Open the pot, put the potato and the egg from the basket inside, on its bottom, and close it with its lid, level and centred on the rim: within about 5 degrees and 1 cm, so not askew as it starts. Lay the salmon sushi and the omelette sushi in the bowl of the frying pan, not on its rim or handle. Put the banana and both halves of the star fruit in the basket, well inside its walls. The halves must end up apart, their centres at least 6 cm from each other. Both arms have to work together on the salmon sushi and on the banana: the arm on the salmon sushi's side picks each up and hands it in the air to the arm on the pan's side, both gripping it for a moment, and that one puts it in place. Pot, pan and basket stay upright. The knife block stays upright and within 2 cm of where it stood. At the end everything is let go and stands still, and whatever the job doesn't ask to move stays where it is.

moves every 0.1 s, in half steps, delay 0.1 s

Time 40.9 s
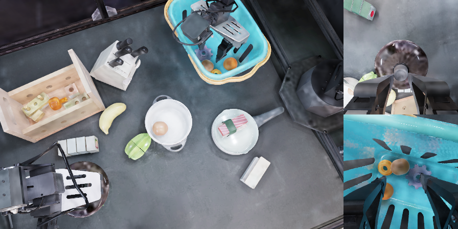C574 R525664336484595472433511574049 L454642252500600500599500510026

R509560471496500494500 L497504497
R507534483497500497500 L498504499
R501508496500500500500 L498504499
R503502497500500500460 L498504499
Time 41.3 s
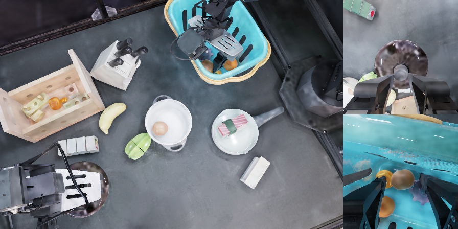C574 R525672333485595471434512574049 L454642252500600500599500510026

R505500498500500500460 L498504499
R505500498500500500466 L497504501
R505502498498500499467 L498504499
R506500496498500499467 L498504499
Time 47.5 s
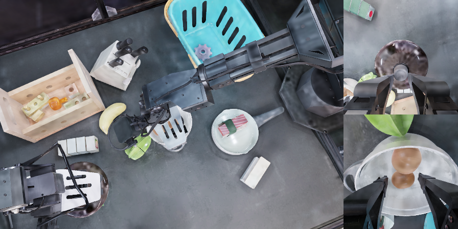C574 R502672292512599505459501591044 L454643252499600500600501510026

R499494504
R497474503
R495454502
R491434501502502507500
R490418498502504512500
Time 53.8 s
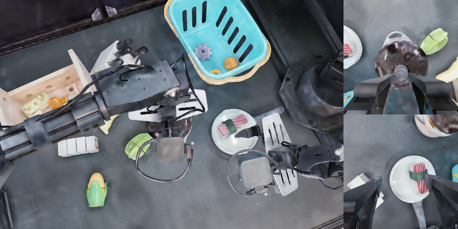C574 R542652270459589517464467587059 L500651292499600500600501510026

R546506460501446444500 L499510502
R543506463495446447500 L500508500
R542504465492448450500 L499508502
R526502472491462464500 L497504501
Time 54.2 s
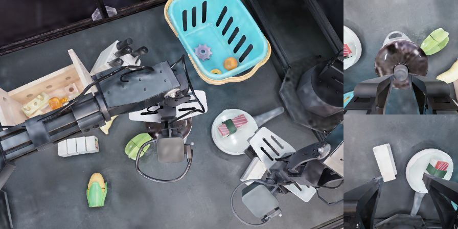C574 R550654264484598508429483569059 L500652292499600500600501510026

R514498475491474475500 L498504499
R505498487494488487500 L500504500
R501500498498498495500 L499504502
hold
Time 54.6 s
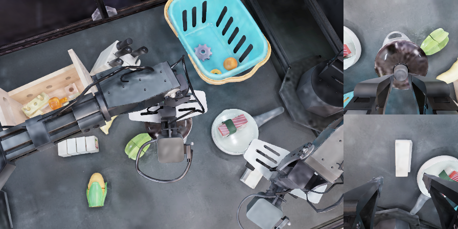C574 R554655261498600502418497557059 L500652292499600500600501510026

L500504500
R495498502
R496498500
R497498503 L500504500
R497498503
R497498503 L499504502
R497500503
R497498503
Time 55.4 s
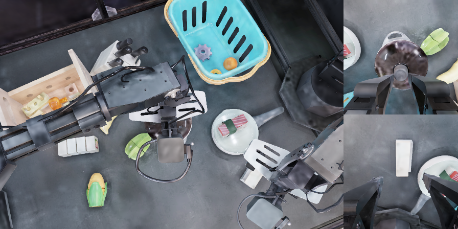C574 R554655261498600502418497557059 L500652292499600500600501509026

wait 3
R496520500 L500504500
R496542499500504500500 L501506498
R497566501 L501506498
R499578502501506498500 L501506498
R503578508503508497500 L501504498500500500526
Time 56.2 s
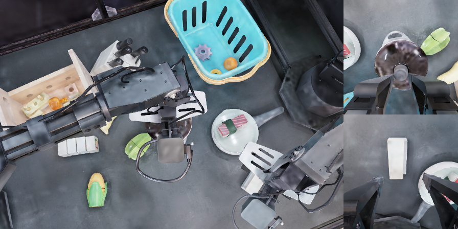C574 R553663260498600501419498558059 L500653292499600500600501509026

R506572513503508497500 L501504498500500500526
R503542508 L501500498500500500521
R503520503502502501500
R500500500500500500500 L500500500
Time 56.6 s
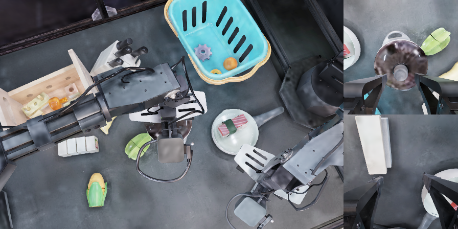C574 R552668260498600501420498560059 L500653292499600500600501509050

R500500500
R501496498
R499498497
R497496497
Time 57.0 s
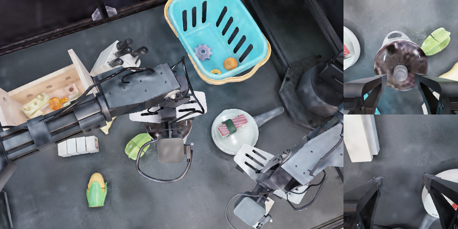C574 R553669260499600502420498560059 L500653292499600500600501509051

R498478495 L502476501
R496462494 L500458500
R496448477 L498444499503502499500
R498444461 L495436502504502495500
R501460427 L478446500509508493500
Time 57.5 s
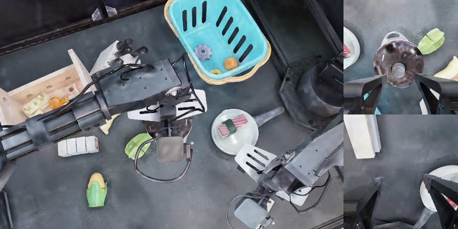C574 R552664259499600502420498560059 L499650292497600500600503509051

R505476401 L465464497514512493500
R506500399499496502500 L444490495518516492500
R506512410 L430508492522520494500
R503532439 L418520489524522494500
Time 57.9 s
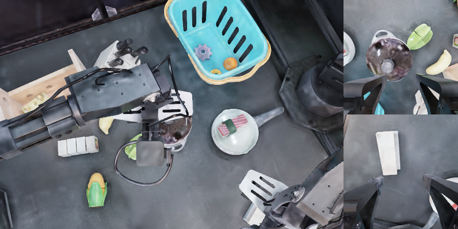C574 R552661244498600502420498560059 L491647292500600508600500502051

R501550464 L413528487526526495500
R504552484 L405536484529528497500
R507548494500498500500 L402540481531530497500
R507528498 L402540481530530499500
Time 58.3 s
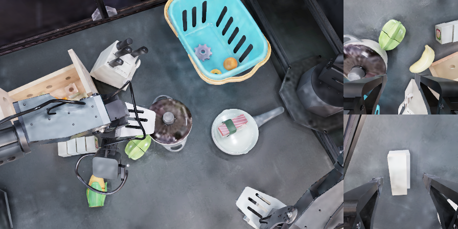C574 R552669238498600501420498560059 L472653290504597526599499485050

R503512497500498500500 L404542481529528503500
R505502498499498502460 L423540482522522504500
R504500495499498502460 L441536481516518504500
R507500498500498500460 L471520486508512501500
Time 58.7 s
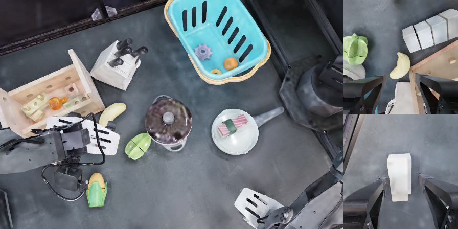C574 R552671238498600501420497560026 L457660288507592539596504472050

R506500500500498500475 L492506493504506500500
R506500500500498500475 L501502496
R507500498500498500475 L500504494
R506500500 L502504494
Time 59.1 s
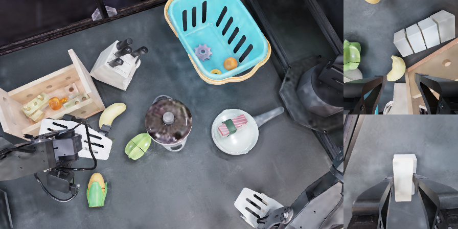C574 R552671238498600501420497560026 L456660288508591541595504470051

R506500500 L502504494
R506500500 L500504494
R507500498 L500504494
R506500500 L500504494
R506500500 L500504494
R507500498 L502504494
R506500500 L503504493
R507500498 L500506494
R507500498 L500506494
R507500498 L501504492
R506500500 L501504492
R506500500 L501504492
R506500500 L501504492
R506500500 L500506494
R506500500 L501506492
R506500500 L501506492
R504500500 L502504494
R507500498 L501506492
R506500500 L501504492
R506500500 L501504492
R505498498 L501506492
R506500500 L501506492
R507478498 L501506492
R506460500 L501504492
R503426503499502502490 L501506492
R500400506497504503490 L501506492
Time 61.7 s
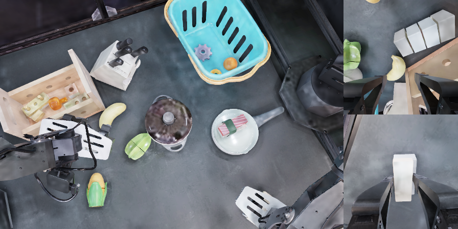C574 R552668239499600503420497560026 L456660288509591541595504471051

R491408544496518505490 L500506494
R484424580496530505490 L501506492
R473456616499544504490 L501506492
R475480639501550503490 L500506494
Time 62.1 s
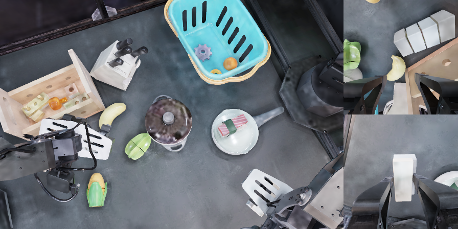C574 R550653250497600502430497571027 L456660288509591541595504471051

R475498645501552503490 L501506492
R478508642503552503490 L501506492
R484524612501540503490 L501506492
R487538581501530503490 L500506494
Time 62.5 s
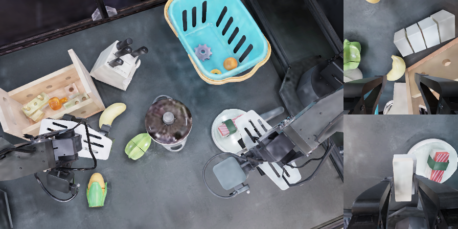C574 R545654275497600503455495589027 L456660288509591541595504471051

R496560543501516503490 L501506492
R499576519500506500490 L501506492
R506580511503502497490 L500506494
R512574513504502495490 L501506492
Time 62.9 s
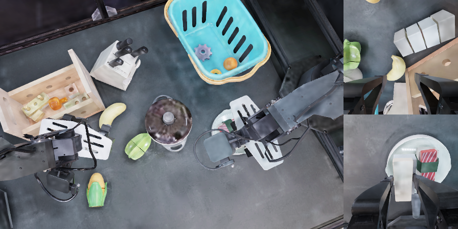C574 R543665280496600504460495592027 L456660288509591541595504471051

R508542507501500496490 L498506493
R499514502500500500490 L501506492
R500502500499500502514 L501506492
R502502501500500500509 L501506492
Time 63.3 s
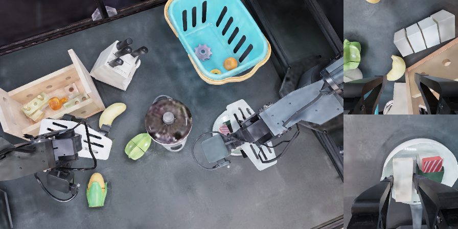C574 R544669280496600504461495592027 L456660288509591541595504471051

R502502501500500500506 L501506492
R504502501 L503506493
R504502501 L498506493
R504502501 L499506497
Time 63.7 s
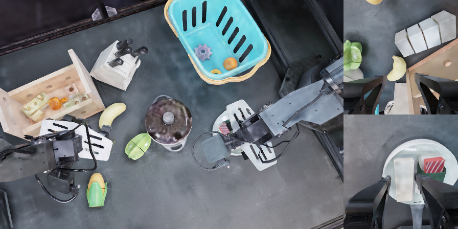C574 R543669280496600503461495592035 L457660288509591541595504470051

R504482501 L499522504499502502500
R504464501 L502538512501506503500
R498444499499504502500 L503558519500508504500
R492434499497510501500 L501570524502510507500
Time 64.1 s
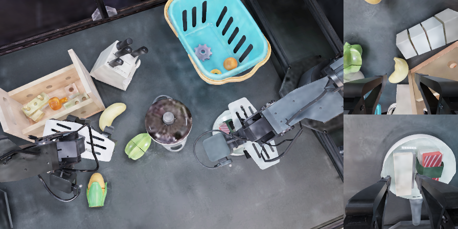C574 R544665281497600504461495592035 L458664289510591541594505466051

R468432505493538502500 L496564526502508507500
R446434511488564502500 L490560524500506506500
R428440519485586500505 L492536514
R418442521483594500505 L496516505499502502500
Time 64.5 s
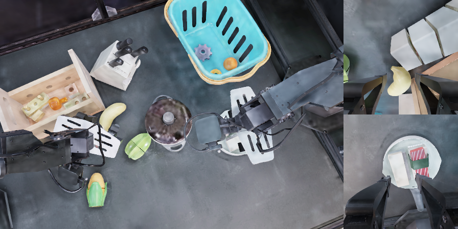C574 R537654283498600499494500600037 L459673293510591541592507462051

R414448522483598495506 L496508500500500500460
R414452522481598493500 L497506501500500500460
R414452522482598491505 L494506500499500502463
R416452523483598489500 L494506500499500502470
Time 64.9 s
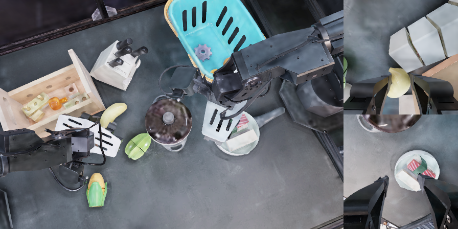C574 R523645287499599490555509583044 L459673293510590542592507462031

R416452523482598484506 L492506499499498502470
R414452522482596484500 L494506500499498502470
R416452523481596482505 L492490493
R416452523482596480500 L491474486
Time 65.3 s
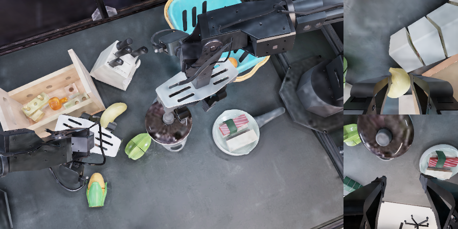C574 R511639291500598481591508541049 L459673293510590542592507462031

R423454521483588478500 L492456477
R428456519484578481500 L497446471
R444462517488558487500 L523440470500490500490
R454466514492542493500 L545438473499480497490
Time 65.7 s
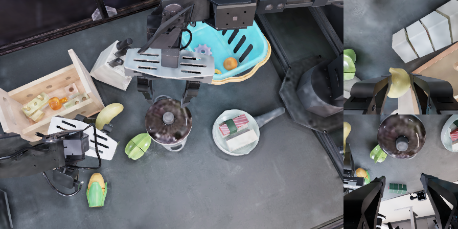C574 R499632295500596472599496487051 L458665290509590542593508464031

R476480506495522496500 L583430475500470496490
R494492500499508497500 L602426476500462494490
R501496498 L610430477500458494490
R499496497 L613432476502458494490
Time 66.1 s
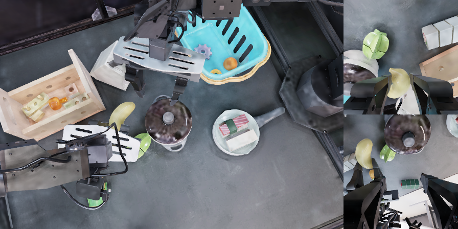C574 R495630296499595469596493474051 L472653285503591542599505483031

R498496499 L601440480502464494490
R498496499 L585448482502470494490
R500494500 L565458489502478494490
R498494499 L552462488503486493490
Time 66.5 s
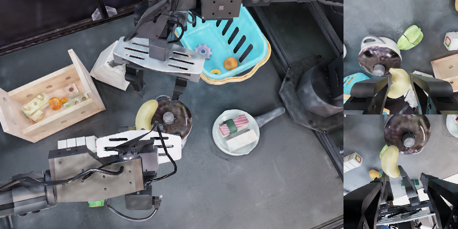C574 R495630296499595469596492474051 L488644282496590543600503505031

R499494497 L529480497501492496490
R499494497 L511492500
R498494499 L503496503
R499494497 L503494503
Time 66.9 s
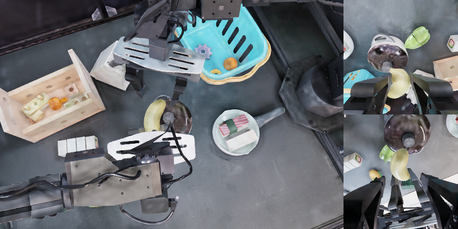C574 R495630296499595469596492474051 L492642281494590543600502510031

R498494499 L504494501
R499494497 L503496503
R498494499 L503494503
R499494497 L503496503
R499494497 L503494503
R498494499 L504496501
R499494497 L503494503
R498494499 L504496501
R498494499 L503494503
R499496497 L503494503
R499494497 L503494503
R498492499 L503496503
R499494497 L503494503
R499496497 L503494503
R499494497 L503494503
R498494499 L503496503
R501496498 L503494503
L503496503
L503496503
L503494503
R501496498 L503494503
L504494501
L502496501
L501496503
L503496503
R492512493505490504500 L501498503
R484528485510482508500
R485552477510482508500
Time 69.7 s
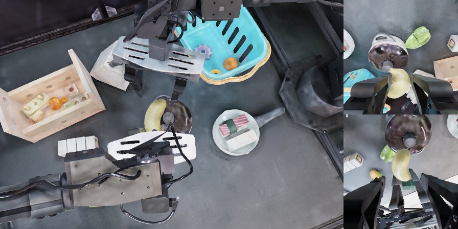C574 R494630295498596472597496477051 L492641281495590543599501510031

R490572477507488505500
R501580481503494497500 L501496503
R507578483502496494500
R505548493
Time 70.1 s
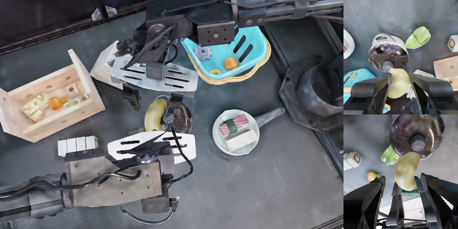C574 R492639291496597474598499481051 L492641281495590543599501510031

R501520498501498498500
R499508504500498500460
R501508503500498500460
R501510503501498498463
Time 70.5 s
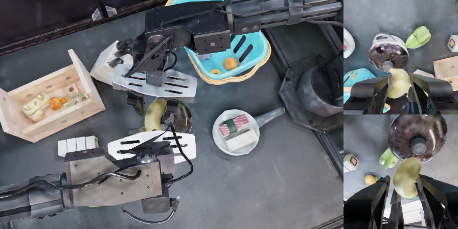C574 R492642291497597475598498482035 L492641281494590543599501511031

R501510503501500498470
R501510503501500498471
R501510503501498498471
R499508502
R501510503
R499508502
R499508502
R499508502
R499508502
R499508502
R499508504
R499508502
R499508502
R497508501
R497508501
R498506499
R499508502
R497508501
R499506502
R497508501
R499508502 L500500500500500500526
R497508501 L500500500500500500526
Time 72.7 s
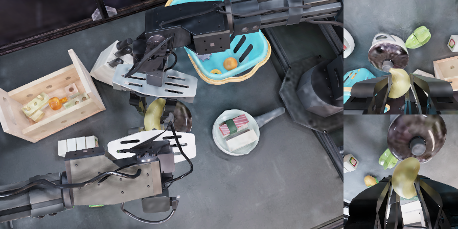C574 R492642291497597475598498482030 L492641281495590543599501510032

R499506502 L500500500500498500521
L494504498499496502505
L493504495
L493506495
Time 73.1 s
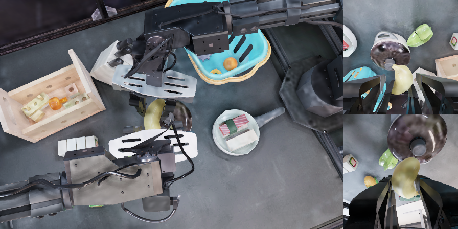C574 R492643291498597475598498483030 L493640282496590544600500509056

L493506495
L495490485
L496470477
L498454467497494497500
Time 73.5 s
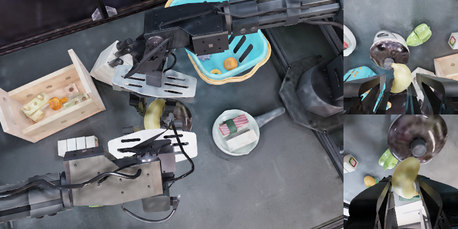C574 R492643291498597475599498483030 L492638281494590544599501510056

L498444462498490495500
R515500517 L490460470495468481500
R529500531 L478484479492446471500
R532476543 L468510487489424461500
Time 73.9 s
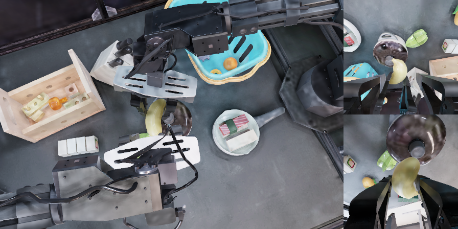C574 R494644292499597475599497484030 L492632276496591541596492526056

R530454549 L458528492486410458500
R510426528 L453538499483402457500
R491406507 L451540500482400458500
R487408510504500501490 L451542500481400462505
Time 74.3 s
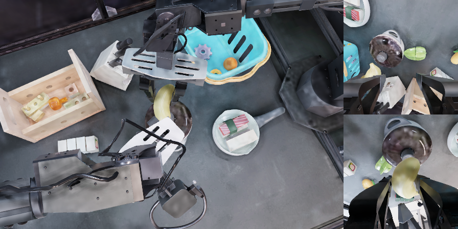C574 R497637298499597475599497484030 L488636275500594533567475570056

R495420524506496500490 L451542498480398464505
R522454558513492494490 L452542496479396466500
R542478594519490490490 L452544496478396468500
R559488622524490488490 L454542497477396471500
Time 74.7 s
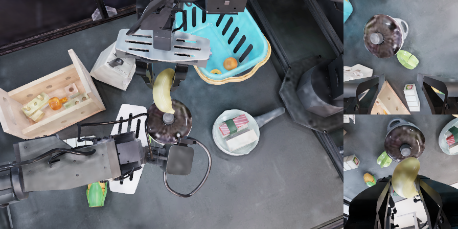C574 R499626305504598482599494490030 L481643275506597522497478597060

R571490631527490487490 L454542497476396473500
R578494634527488485490 L454542497477400478500
R578496634526486484490 L457538496478406480500
R581496633526486484490 L461534495481430488500
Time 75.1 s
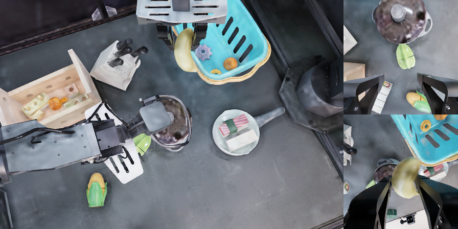C574 R511626328514599498599486498030 L475650276511598514439496579060

R579498632526488482490 L463530496485448494500
R572518612521492485490 L478518496490470498500
R563538592518494488490 L489506496496486499500
R550578563511496494490 L491504496497494501500
